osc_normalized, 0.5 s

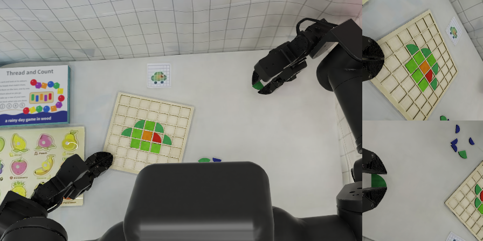R 367 -225 83, -19 35 -92, 88 48 0, 21. L 217 210 21, 41 -59 -70, -82 -57 0, 0. Camera 95 17 1264, 16 -2 -99, -10 -99 0

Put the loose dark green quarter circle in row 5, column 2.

[0.058, 0.344, -0.032, 0.134, -0.026, -0.147, 0.73, 0.000, 0.000, 0.000, 0.000, 0.000, 0.000, 1.00]
